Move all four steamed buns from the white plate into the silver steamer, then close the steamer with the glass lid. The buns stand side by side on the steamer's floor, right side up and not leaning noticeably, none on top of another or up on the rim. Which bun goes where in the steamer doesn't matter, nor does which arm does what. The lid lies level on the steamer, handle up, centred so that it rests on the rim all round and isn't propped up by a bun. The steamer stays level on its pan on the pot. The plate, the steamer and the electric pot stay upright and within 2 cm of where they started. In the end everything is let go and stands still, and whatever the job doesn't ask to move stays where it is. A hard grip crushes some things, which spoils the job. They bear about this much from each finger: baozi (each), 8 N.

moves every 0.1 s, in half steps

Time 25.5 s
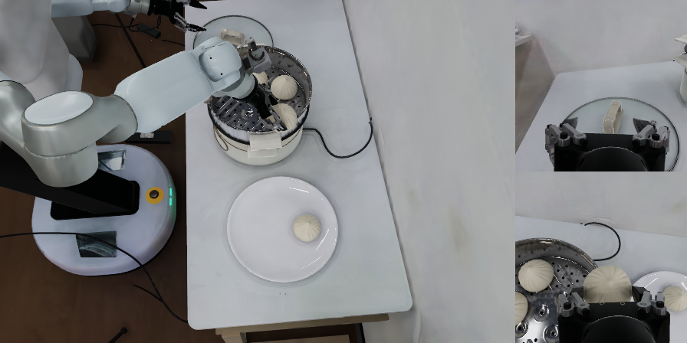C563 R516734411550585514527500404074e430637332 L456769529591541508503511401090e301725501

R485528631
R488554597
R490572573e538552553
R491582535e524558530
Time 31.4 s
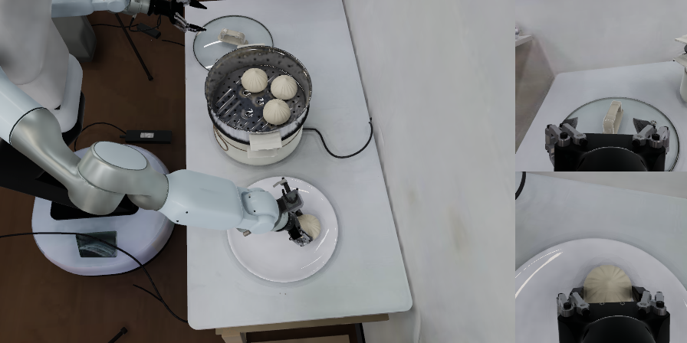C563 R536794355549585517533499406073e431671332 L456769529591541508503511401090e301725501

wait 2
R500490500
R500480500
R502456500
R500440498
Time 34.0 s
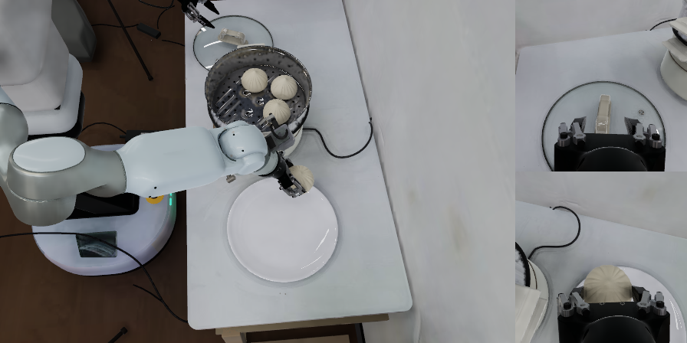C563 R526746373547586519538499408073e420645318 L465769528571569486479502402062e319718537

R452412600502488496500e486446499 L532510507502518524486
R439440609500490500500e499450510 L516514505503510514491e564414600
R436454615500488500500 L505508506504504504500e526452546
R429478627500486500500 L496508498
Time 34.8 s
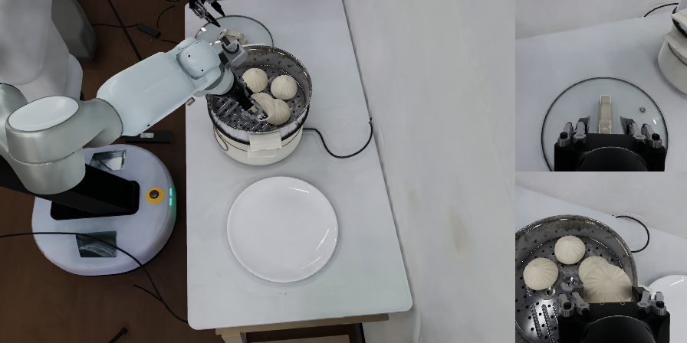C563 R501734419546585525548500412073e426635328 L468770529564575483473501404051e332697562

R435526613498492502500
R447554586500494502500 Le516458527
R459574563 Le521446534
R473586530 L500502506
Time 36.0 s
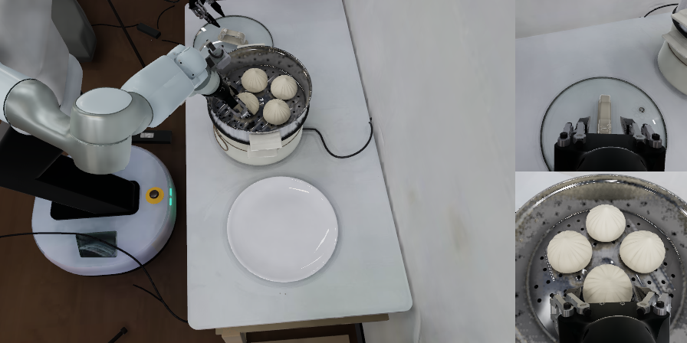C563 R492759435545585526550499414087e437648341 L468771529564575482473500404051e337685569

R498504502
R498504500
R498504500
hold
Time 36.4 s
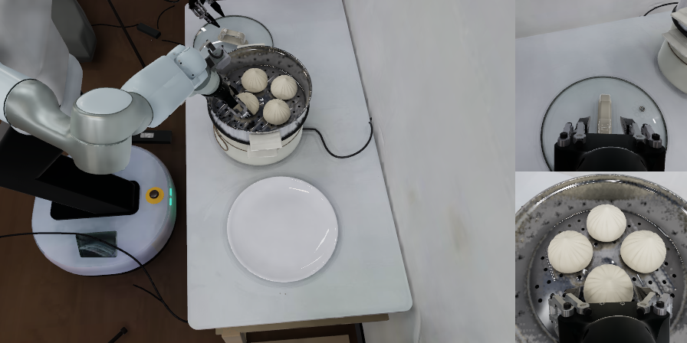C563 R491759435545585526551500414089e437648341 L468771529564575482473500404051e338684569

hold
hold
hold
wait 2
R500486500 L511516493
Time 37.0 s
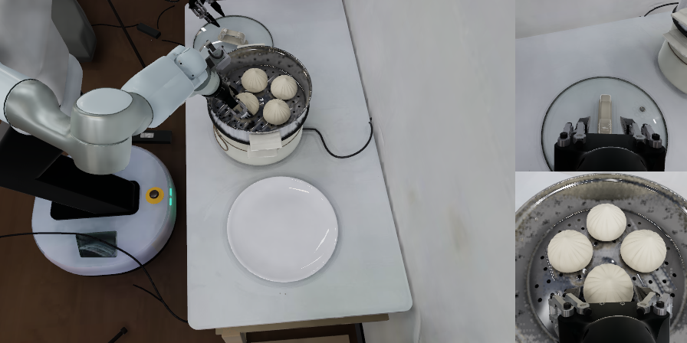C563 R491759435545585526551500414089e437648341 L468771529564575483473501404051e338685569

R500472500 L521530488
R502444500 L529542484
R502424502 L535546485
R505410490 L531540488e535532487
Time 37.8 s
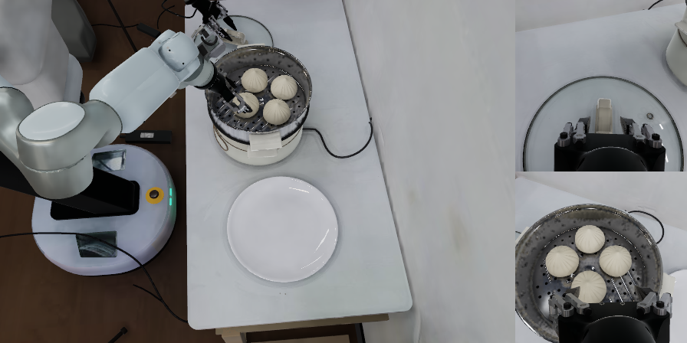C563 R491736421547584526549499413089e424639324 L478783525564574483473501404045e347697564

R500482374505514490500 L502504498500500500460
R497492369505516490500 L500502500500500502461e511484509
R497492369507518491500 L500504498500500502479e513480511
R497494369507518491500 L500502500500500500480
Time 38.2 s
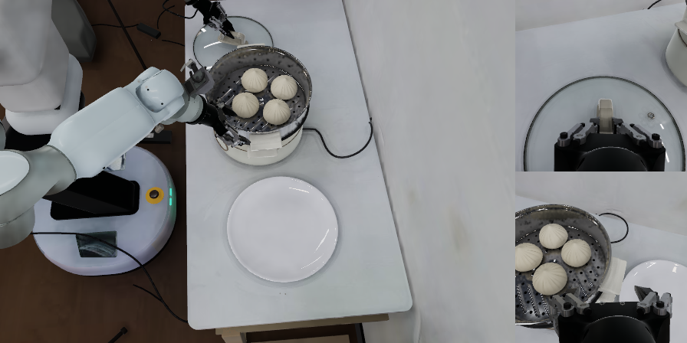C563 R491734396556580523540499409089e404644307 L478783524564575482473501404021e348696565

R496494371505516490500 L498500502500498500480
R497494385505514492500 L498492502
R498494398505512492500 L498482500
R499494414504510494500e416536473 L502460500e508460521
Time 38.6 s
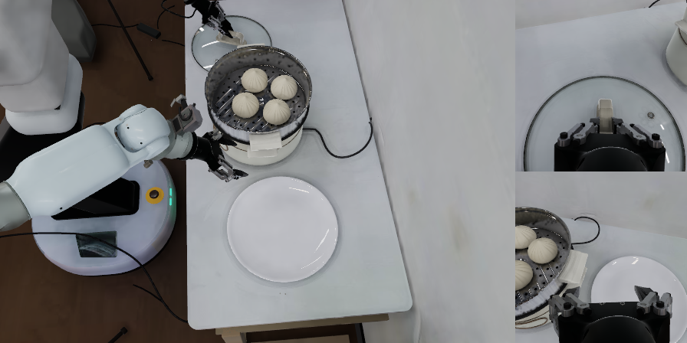C563 R491733374562575521533499406089e385650297 L477782525563576483474500403021e348694566

R498496428504508496500 L506440498e508450525
R498498446502506498500 L512416499
R497500460 L510408497
R502496480 L512412499
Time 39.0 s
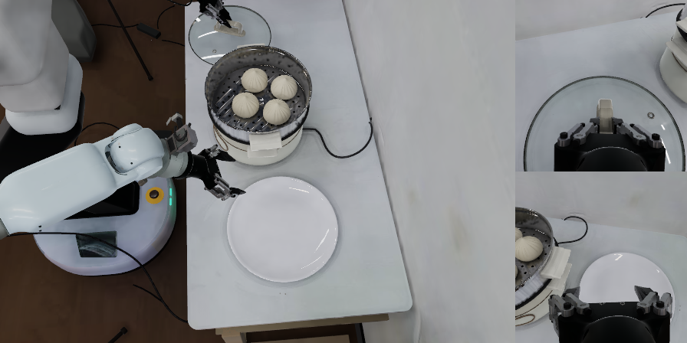C563 R490733365563575520531500405089e376654295 L477769525563576483474500404021e348686570

R505494492 L512422499
R502494500 L508454499
R502496500 L510476499e507476509
R502496500 L506490500e507482507
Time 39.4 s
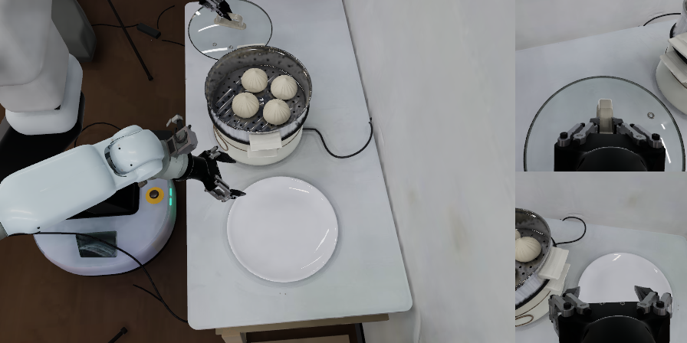C563 R491733364563575520530500405089e375654295 L477763524563576483473500404021e348681571

R502496502 L506488500
L506490500
L506490500
L506492502
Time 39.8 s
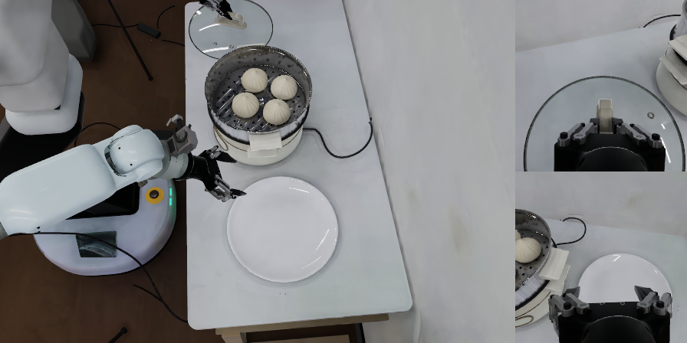C563 R491732364564575520530500405089e375654295 L478762524564575483474501404021e348680572

L504496500
L502498500
hold
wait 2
L498480502
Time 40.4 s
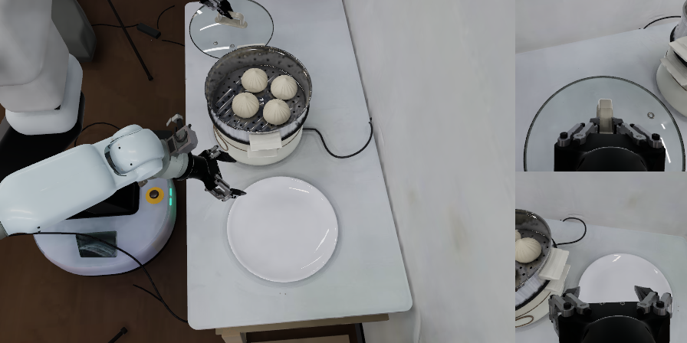C563 R491732364564575520530500405089e375654295 L478761524564575483474500404021e348679572

L498460504
L501432510
L501416510
L503396512
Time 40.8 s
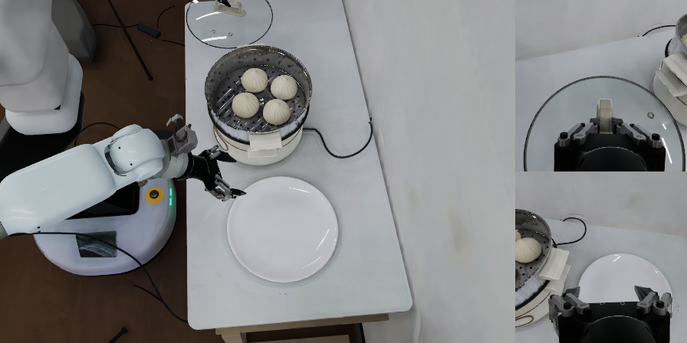C563 R491732364564575520530500405089e375654295 L477747526563575483474500403021e347671574

L501388512e489424511
L507388493e497452508
L510394471
L517424445
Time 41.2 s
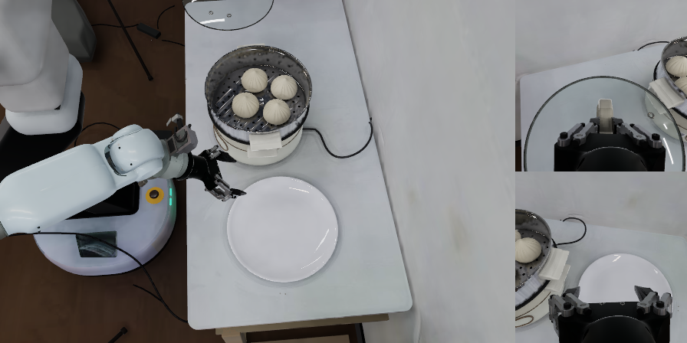C563 R491732364564575520530500405089e375654295 L478727523564575483474500403021e348662575

L518454453
L519462433
L528462406
L535462387e601500490
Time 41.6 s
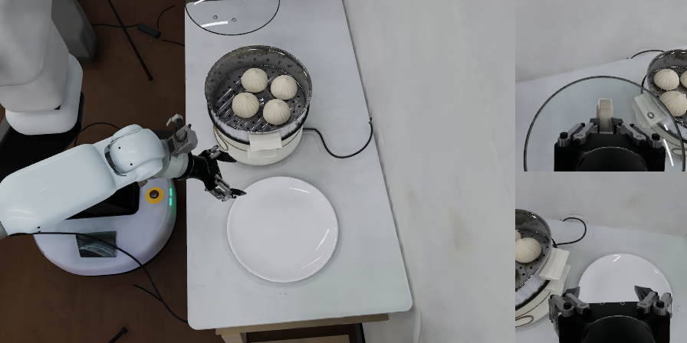C563 R491732364564575520530500405089e375654295 L482720509564575484475500403021e359660575

L532476378500506498490
L531490390
L529498392
L531498390
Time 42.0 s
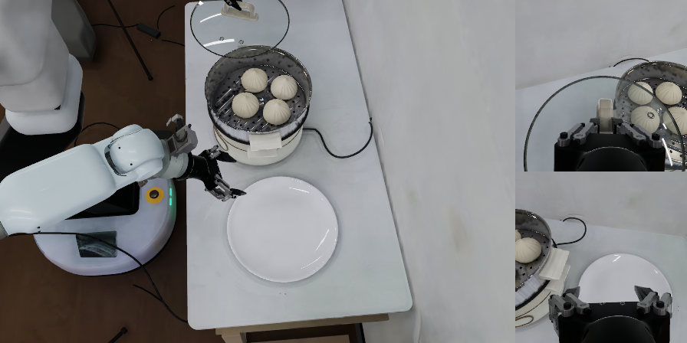C563 R491732364564575520530500405089e375654295 L488718486564575483474500403021e381663569

L531500392
L531498392e607494445
L531498392e603486438
L535498394
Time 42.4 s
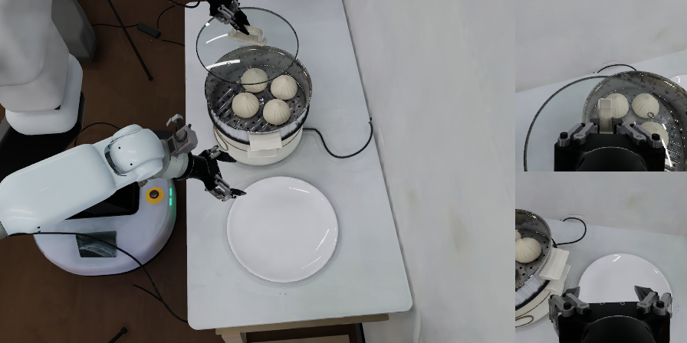C563 R491732364564575520530500405089e375654295 L494718463564575482474500404021e402663558

L532500400
L530500406
L526498424
L521498436e549486446
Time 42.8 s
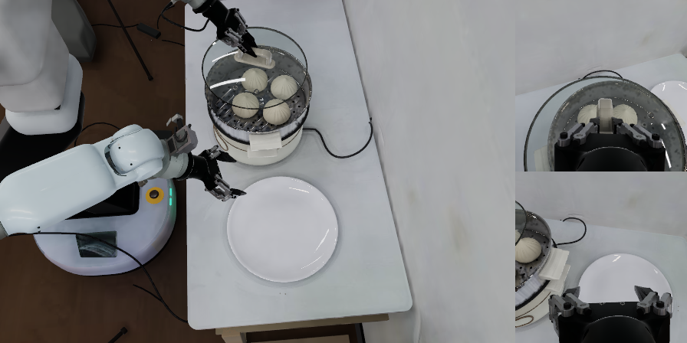C563 R491732364564575520530500405089e375654295 L499718445564575482473500404021e416664545

L518500457e535480461
L515498469
L509500487
L504500494
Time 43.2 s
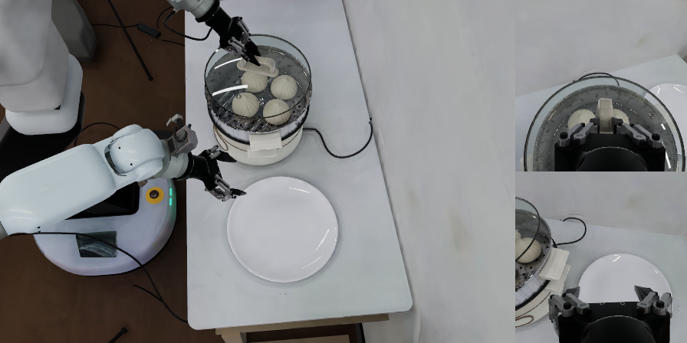C563 R491732364564575520530500405089e375654295 L501718440564575482473500404021e420662539

hold
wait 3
L500510498
L500522496
L497536494
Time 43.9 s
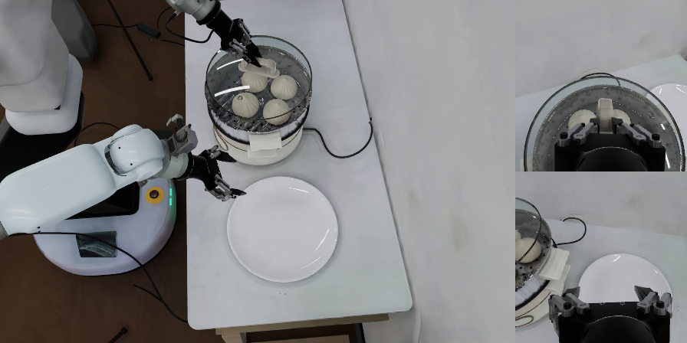C563 R491732364564575520530500405089e375654295 L501720439565574483473501404021e421663539

L497542492
L497540494e505504492
L496536496e504500494
L500524498
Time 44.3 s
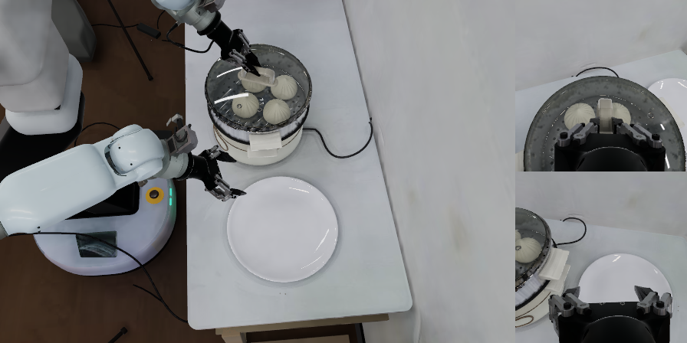C563 R491732364564575520530500405089e375654295 L501728438564575483473501404021e421664538

L502520500
L498518498
L496516498
L498508498
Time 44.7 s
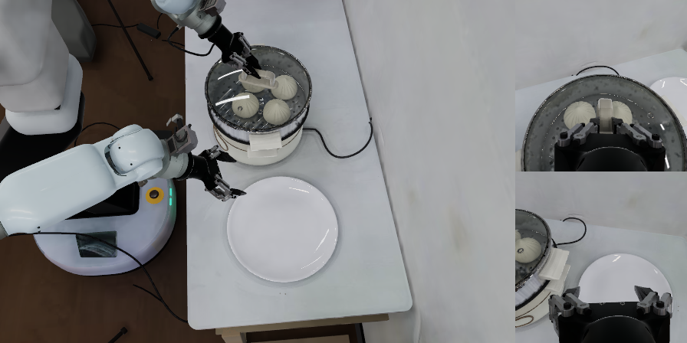C563 R491732364564575520530500405089e375654295 L501730438564575483473501404021e421665538

L498504498
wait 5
L500502500500500500531
L500504500500500500531
L498504500502500502526
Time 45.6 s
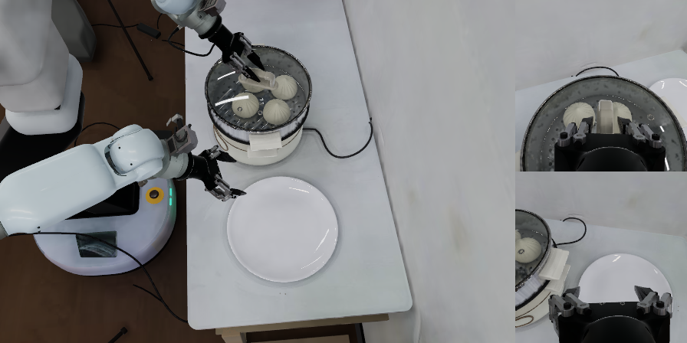C563 R491732364564575520530500405089e375654295 L501730438564574483473500404046e421665538

L496504500502500502508
L490488503
L481476507
L469454510
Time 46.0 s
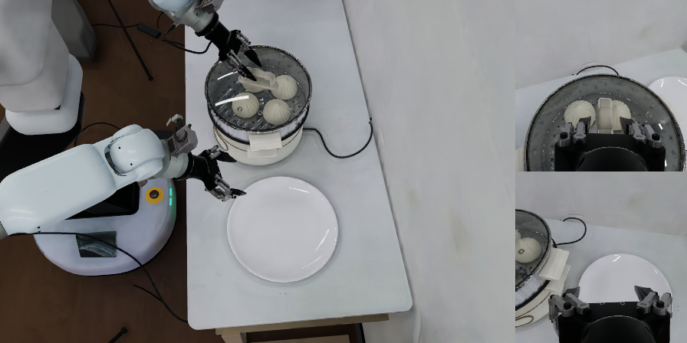C563 R491732364564575520530500405089e375654295 L499727439564575483474501403050e421664539

L459440513
L461436509
L463442507
L471456506
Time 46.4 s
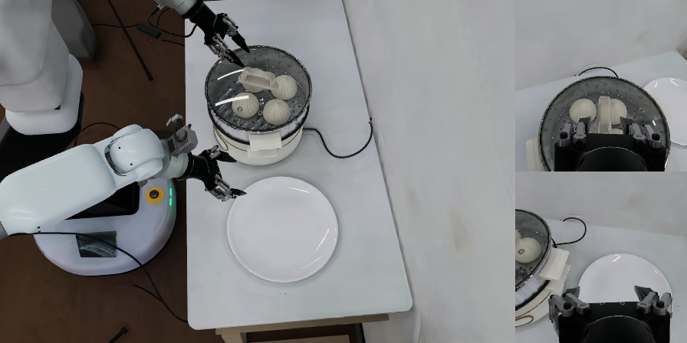C563 R491732364564575520530500405089e375654295 L491716441564575483474501404050e418659543

L480468504
L490484503
L496494502e498486504
Le498488502
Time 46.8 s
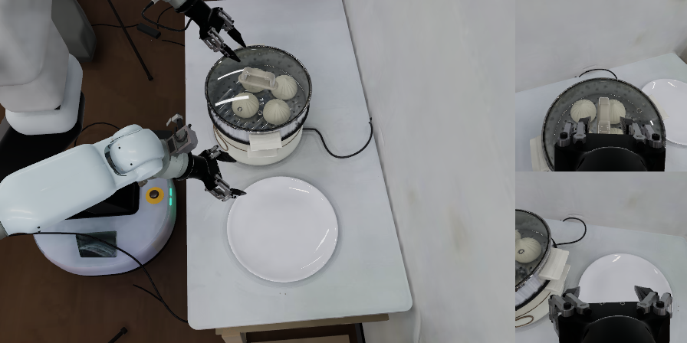C563 R491732364564575520530500405089e375654295 L489713442564575483474501404050e418657544

hold
hold
hold
hold
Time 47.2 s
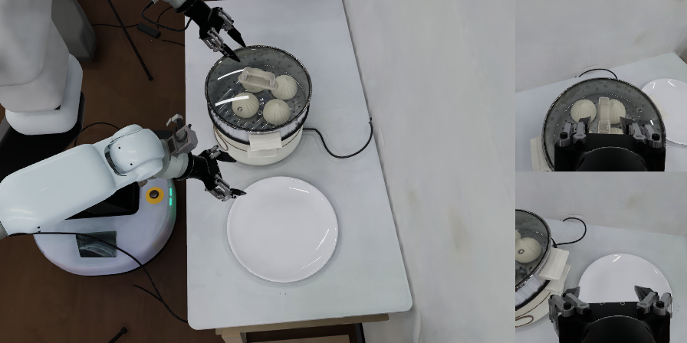C563 R491732364564575520530500405089e375654295 L489713442564575483474501404050e418656544

hold
hold
hold
hold
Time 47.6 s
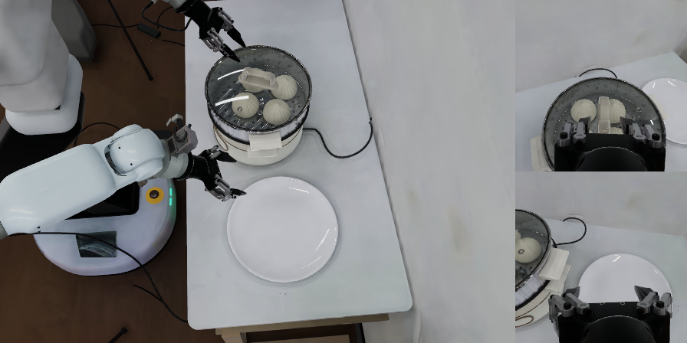C563 R491732364564575520530500405089e375654295 L489713442564575483473501404050e418656544

hold
hold
hold
hold
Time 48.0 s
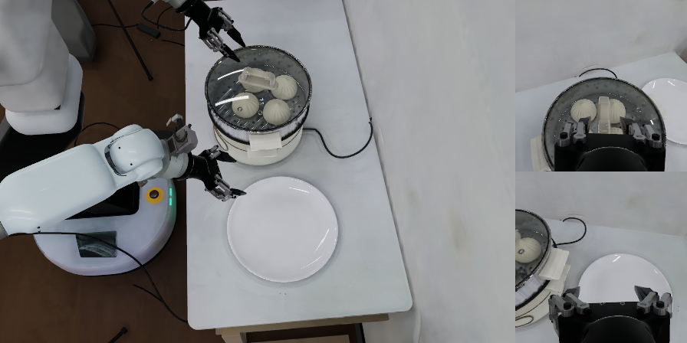C563 R491732364564575520530500405089e375654295 L489713442564575483473501404050e418656544

done
